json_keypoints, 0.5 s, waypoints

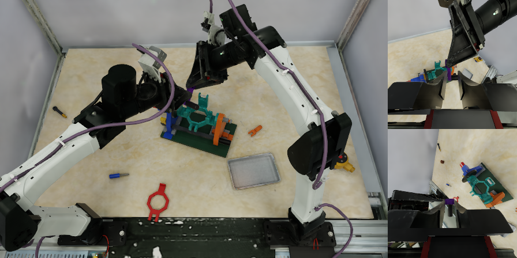R 345 -3 292, 18 75 -64, 33 -66 -68, 24. L 309 20 300, 63 -74 -24, -65 -67 36, 29. Camera -167 -35 953, 49 4 -87, 1 -100 -4
{"right": {"points": [322.5, -92.9, 368.1, 337.2, 11.6, 306.8, 352.0, -17.5, 276.7]}, "left": {"points": [233.7, 108.5, 329.0, 293.7, 3.7, 308.7, 325.3, 36.4, 291.3]}}

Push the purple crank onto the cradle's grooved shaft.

{"right": {"points": [322.4, -92.9, 368.4, 341.1, 3.7, 299.0, 347.8, -9.4, 285.5]}, "left": {"points": [213.9, 134.6, 326.8, 274.0, 30.9, 301.6, 305.0, 64.9, 283.9]}}
